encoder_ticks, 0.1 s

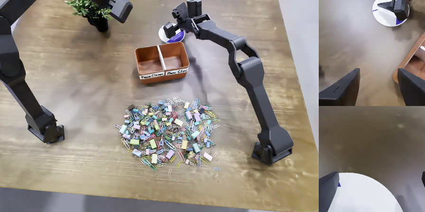R joints -38 158 131 -1 -10 -11, 611 -23 33, 67 57 -48, 68 -72 9, 86. L joints 40 109 116 -65 4 6, 404 167 248, 43 -31 -85, -59 -81 0, 38. Camera -108 -23 678, 37 4 -93, 9 -100 0
1612,3850,3533,2035,1934,1923,86,2503,3284,3368,1303,2090,2117,38

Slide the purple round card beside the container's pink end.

1613,3859,3544,2032,1936,1922,86,2503,3284,3368,1303,2090,2117,39
